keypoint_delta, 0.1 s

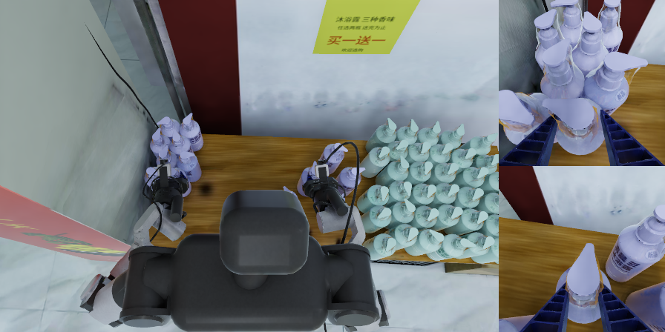R 244 1292 435, -14 61 78, 98 0 18, 33. L -278 1285 434, -8 61 79, 100 0 10, 53. Camera 1474, 0 94 34, 100 0 0

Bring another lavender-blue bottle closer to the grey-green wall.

R500500500533500506468500494 L501502498503501500494501499
